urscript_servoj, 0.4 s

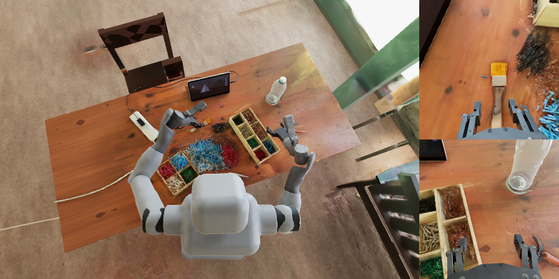R joints -6 17 22 -117 -10 55 48, 465 -326 135, 78 21 -59, 27 -96 2, 72. L joints -40 27 39 -86 -4 67 -47, 525 94 66, 33 -40 -86, -77 -64 0, 43. Camera 17 36 1271, 31 -1 -95, -1 -100 0
servoj([-0.1092, 0.3028, 0.3897, -2.0348, -0.1772, 0.9578, 0.8449]) # right
rq_move(0) # right
servoj([-0.7034, 0.4693, 0.6721, -1.4955, -0.0736, 1.1704, -0.8244]) # left
rq_move(105) # left

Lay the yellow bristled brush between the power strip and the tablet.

servoj([-0.7774, 0.4294, 0.7495, -1.4213, -0.0567, 1.1636, -0.8573]) # left
